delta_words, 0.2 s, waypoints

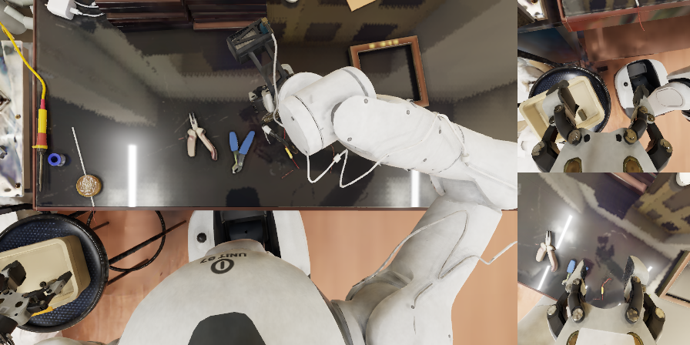R 41 535 172, -24 88 41, 85 0 52, 69. L -474 624 -232, 14 79 60, 99 -6 -14, 102. Camera 656, 4 100 -1, 100 -4 0

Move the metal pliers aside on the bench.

R left 77 down 33 near 57 tipnear 4 ccw 3 tipright 3 close 19 L left 13 down 38 near 77 tipaway 1 ccw 7 tipleft 6 close 20
